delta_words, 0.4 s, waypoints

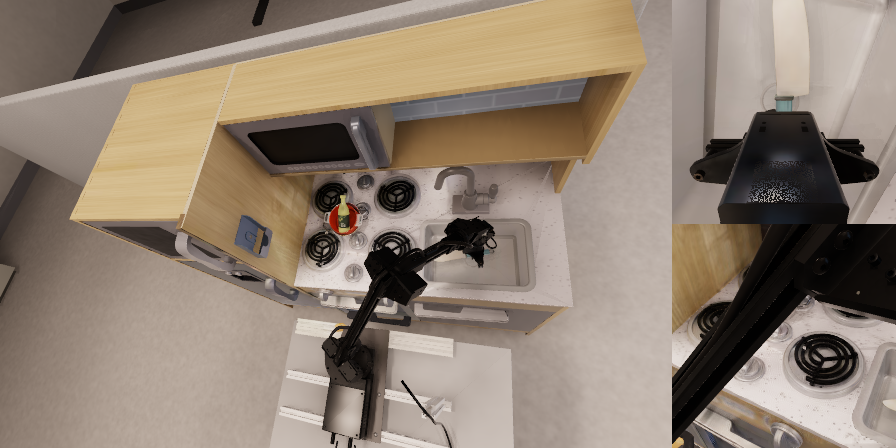R 67 898 296, -2 100 -2, -6 1 100, 12. Camera 940, -30 86 42, 94 33 0

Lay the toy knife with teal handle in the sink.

R right 7 down 32 tipaway 0 open 20
